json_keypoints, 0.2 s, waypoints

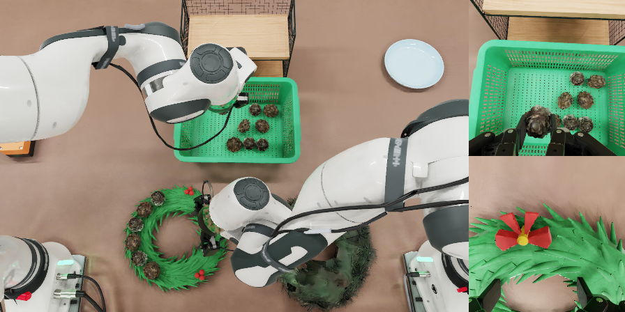R 91 123 32, -7 41 -91, -98 -19 0, 89. L 379 48 197, 30 -2 -95, 2 -100 3, 32. Camera -83 5 1051, 36 1 -93, -1 -100 -2
{"right": {"points": [99.4, 74.2, 141.0, 144.1, 133.6, 32.1, 37.0, 113.1, 31.6]}, "left": {"points": [343.4, 50.4, 311.7, 379.9, 22.2, 198.0, 379.0, 73.7, 196.6]}}

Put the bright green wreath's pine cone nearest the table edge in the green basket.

{"right": {"points": [98.8, 72.2, 128.8, 143.2, 130.3, 19.2, 36.3, 109.0, 18.8]}, "left": {"points": [388.8, 17.3, 268.3, 426.3, 6.3, 154.4, 426.1, 26.3, 154.1]}}
